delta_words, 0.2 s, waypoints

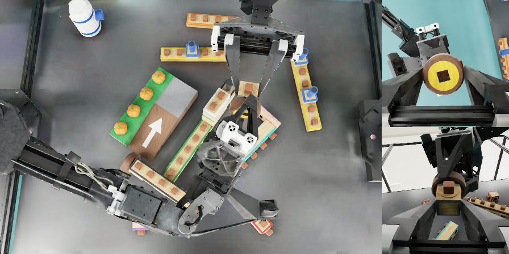R 76 533 206, -17 13 -98, -98 5 18, 31. L 67 531 162, 50 13 86, -23 97 -1, 51. Camera 774, -4 97 25, 100 4 0

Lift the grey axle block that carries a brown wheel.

R up 1 away 4 cw 1 close 31 L up 2 near 32 cw 3 close 41
